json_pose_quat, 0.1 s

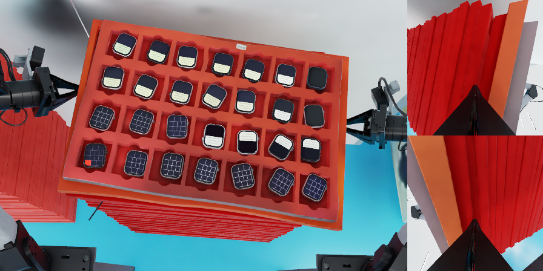R 328 -304 -95, 17 91 -38, -11 -37 -92, 0. L 376 295 -43, 34 -78 -53, 21 -49 85, 0. Camera -2 0 850, 30 1 -95, 3 -100 0
{"right": {"position": [0.328, -0.304, -0.095], "rotation": [0.556, -0.825, 0.091, -0.040], "gripper": 0.000}, "left": {"position": [0.376, 0.295, -0.043], "rotation": [0.474, 0.856, 0.178, 0.102], "gripper": 0.000}}

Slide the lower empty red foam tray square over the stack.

{"right": {"position": [0.330, -0.305, -0.090], "rotation": [0.550, -0.829, 0.086, -0.042]}, "left": {"position": [0.379, 0.287, -0.037], "rotation": [0.491, 0.849, 0.162, 0.105]}}
